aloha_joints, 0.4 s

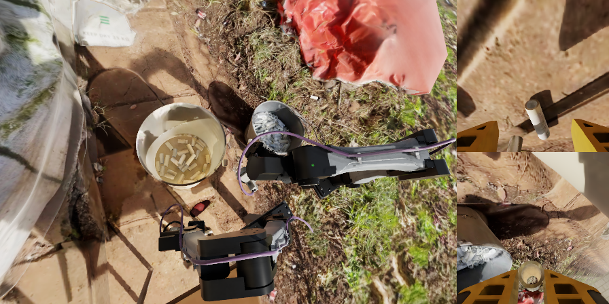R joints 64 111 87 -52 32 -64, 265 153 377, 57 -5 -82, 70 56 45, 14. L joints 67 130 50 -17 -7 6, 82 425 115, -16 -8 -98, 87 -49 -10, 50. Camera 218 422 930, 13 -33 -93, -48 -85 24
[1.176, 2.274, 0.869, -0.303, -0.116, 0.104, 0.54, 1.113, 1.940, 1.526, -0.906, 0.562, -1.114, 0.15]

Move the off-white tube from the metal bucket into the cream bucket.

[1.190, 2.273, 0.846, -0.366, -0.116, 0.093, 0.54, 1.081, 1.950, 1.818, -0.961, 0.496, -1.067, 0.00]
